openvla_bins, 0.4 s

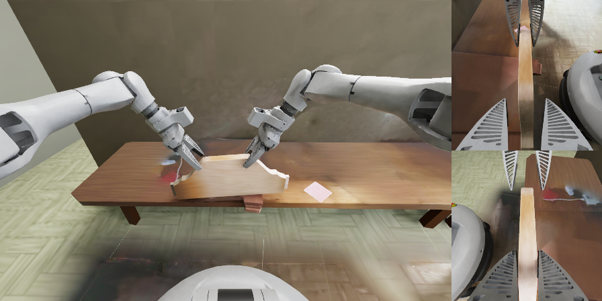R 80 41 720, -50 71 50, -2 -59 81, 40. L -104 37 711, 55 67 51, 2 60 -80, 72. Base. Camera 675, 0 -81 -59

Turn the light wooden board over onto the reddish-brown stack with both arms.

128 128 128 128 128 128 0 141 134 133 126 127 127 136 128 128 128
